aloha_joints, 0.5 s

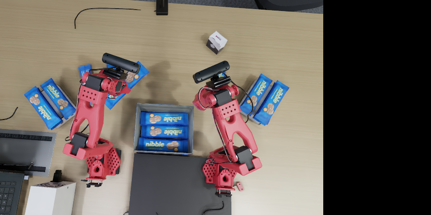R joints -28 -14 -4 91 -67, 186 -102 153, 26 12 -96, -74 67 -11, 42. L joints 16 -11 -11 91 -113, 205 127 165, 36 -9 -93, 63 76 17, 35. Camera 3 -3 700, 25 2 -97, 7 -100 0
[0.279, -0.200, -0.193, 1.582, -1.976, 0.31, -0.491, -0.243, -0.071, 1.586, -1.162, 0.36]

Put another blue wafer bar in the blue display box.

[0.606, -0.241, -0.196, 1.628, -2.029, 0.25, -0.291, -0.004, -0.133, 1.439, -1.339, 0.42]
